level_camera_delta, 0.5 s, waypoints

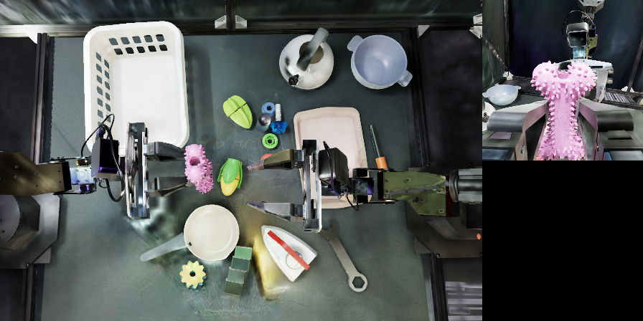R 31 644 62, -100 9 1, -3 -19 -98, 53. L -59 612 88, 100 3 9, 9 -11 -99, 22. Camera 858, 2 99 16, 100 -2 0

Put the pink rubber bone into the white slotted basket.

R527498500499500500501 L446507557519475535478
